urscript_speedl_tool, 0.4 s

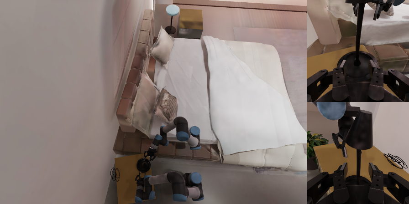R -40 2171 416, -45 42 -79, -89 -18 41, 43. L -87 2239 289, 10 42 90, 99 6 -13, 43. Camera 2716, 1 89 46, 100 -1 0

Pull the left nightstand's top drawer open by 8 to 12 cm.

speedl(in_tool([0.001, 0.000, -0.037, 0.00, 0.00, 0.00]), a=5) # right
rq_move(128) # right
speedl(in_tool([0.030, -0.002, -0.066, 0.00, 0.00, 0.00]), a=5) # left
rq_move(129) # left
